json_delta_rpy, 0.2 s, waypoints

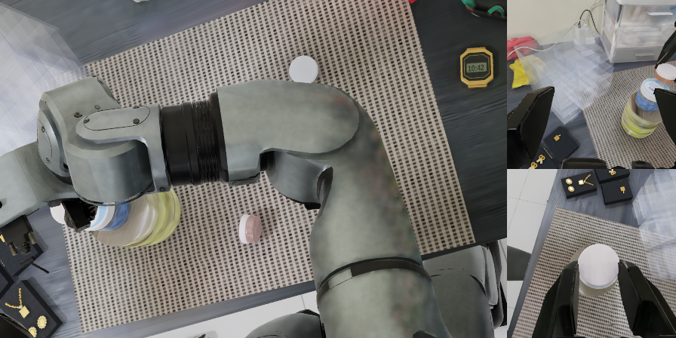R 208 142 175, -17 62 -77, 97 26 -1, 29. L 152 283 225, 90 -34 -27, -35 -94 3, 82. Camera 90 -226 771, 16 30 -94, -24 -91 -33

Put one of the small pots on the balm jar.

{"right": {"position": {"x": 1.9, "y": 1.2, "z": -15.0}, "rotation": {"roll": -0.5, "pitch": 0.2, "yaw": -1.0}, "grip": 0.27}, "left": {"rotation": {"roll": 0.0, "pitch": 0.0, "yaw": -0.1}}}
